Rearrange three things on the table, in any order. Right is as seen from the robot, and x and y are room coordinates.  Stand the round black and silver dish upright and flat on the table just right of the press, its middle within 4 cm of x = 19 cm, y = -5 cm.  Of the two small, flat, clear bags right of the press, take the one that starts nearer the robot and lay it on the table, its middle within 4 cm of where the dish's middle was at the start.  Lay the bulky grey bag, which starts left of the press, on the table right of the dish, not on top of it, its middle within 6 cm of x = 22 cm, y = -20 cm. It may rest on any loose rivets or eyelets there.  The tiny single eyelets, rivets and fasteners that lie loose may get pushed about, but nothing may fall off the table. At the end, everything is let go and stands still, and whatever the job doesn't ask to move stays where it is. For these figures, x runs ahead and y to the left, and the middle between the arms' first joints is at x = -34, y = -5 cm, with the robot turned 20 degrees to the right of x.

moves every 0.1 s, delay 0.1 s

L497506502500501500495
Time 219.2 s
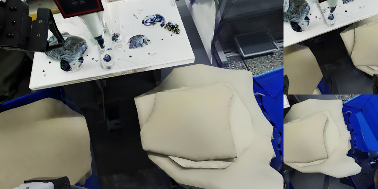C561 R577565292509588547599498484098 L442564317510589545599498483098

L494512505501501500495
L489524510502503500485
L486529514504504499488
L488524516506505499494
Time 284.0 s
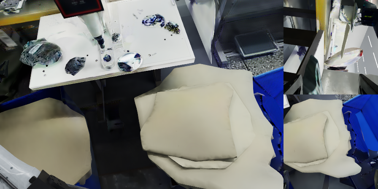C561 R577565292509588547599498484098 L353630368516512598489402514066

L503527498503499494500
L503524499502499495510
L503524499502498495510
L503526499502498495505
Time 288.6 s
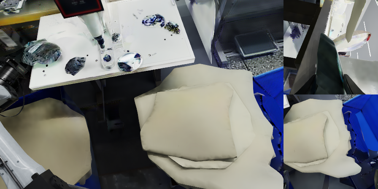C561 R577565292509588547599498484098 L372638377533506594482402513031

L507452492
L510439488504501503490
L511428487507501505490
L508425489510500509490
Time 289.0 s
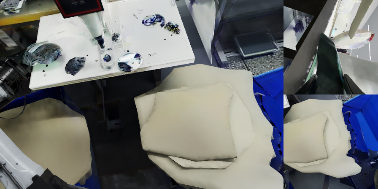C561 R577565292509588547599498484098 L377636373535512593473406522031

L504424494514500511490
L498434499515500513490
L496446502514500512490
L495454503513500511490
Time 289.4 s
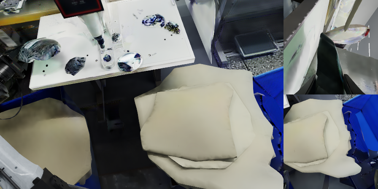C561 R577565292509588547599498484098 L380627370535513593473407523031

L495456503513500511490
L495455503513500511490
L495455503513500511490
L495456503513500511490
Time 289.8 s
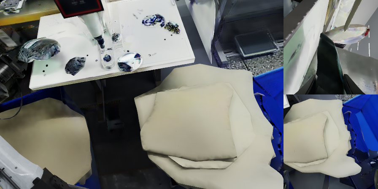C561 R577565292509588547599498484098 L380627370535513593473407523031

L496461503512500510490
L497472502510500509490
L498484502508500506490
L498494502505499504490
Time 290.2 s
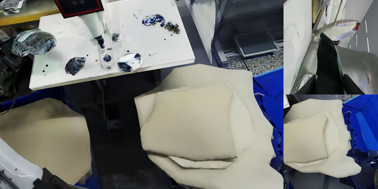C561 R577565292509588547599498484098 L379617370536508593479403516031

L498498502503499503490
L497501502
L497504501
L497504501
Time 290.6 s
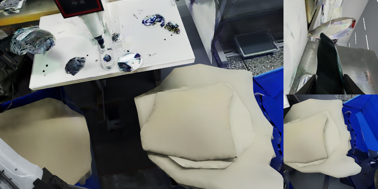C561 R577565292509588547599498484098 L379615371536505593482402512031

L498505501
L498505501
L498505501
L502505495498499500490
L506504489497499501490
L516504477495500502490
L523501466494501502490
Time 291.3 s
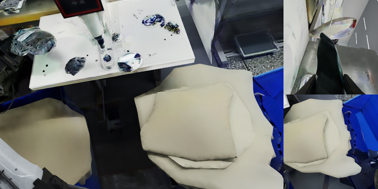C561 R577565292509588547599498484098 L380617369535506593483402513031

L524492465495502503490
L524486465496502505490
L527488464496503505490
L531494460494504504490
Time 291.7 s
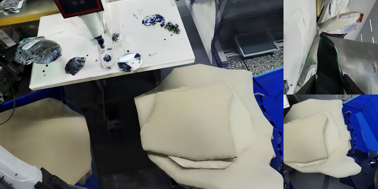C561 R577565292509588547599498484098 L387616359534512593486403518031

L524500470494504501490
L526503470493505501490
L531505467492505500490
L537505461491505500490
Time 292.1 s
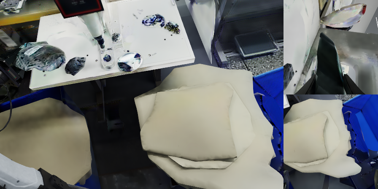C561 R577565292509588547599498484098 L392614351534518592492403522031

L543504461491506500490
L544504464492506500490
L544506467491506499490
L547509470491506498490
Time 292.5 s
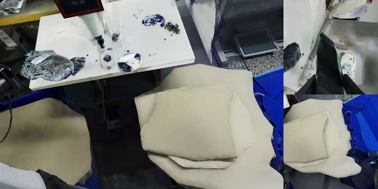C561 R577565292509588547599498484098 L402612341535525591498404527031

L552509473491508497490
L553509475491508496490
L555509478492508495490
L555509481492508495490
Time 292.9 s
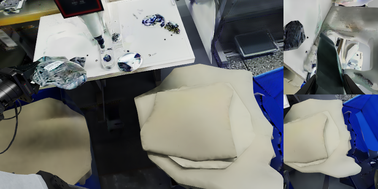C561 R577565292509588547599498484098 L414611335537531588503405532031

L554509482492507495490
L554509485491507495490
L553508487491506495490
L552508489491505495490
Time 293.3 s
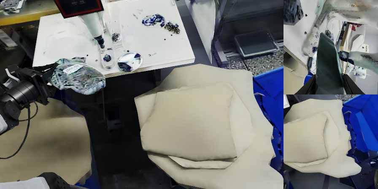C561 R577565292509588547599498484098 L429611332542534584508406535031

L551510490490504495490
L549511491490503495490
L547511493490502496490
L545510496491499497490
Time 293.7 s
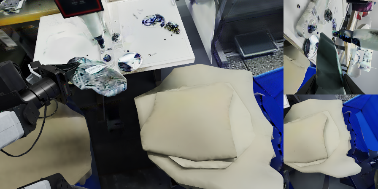C561 R577565292509588547599498484098 L446611332547538579511408538031

L544509499493496498490
L541508502494494498490
L538506506496490499490
L535502511499487499490
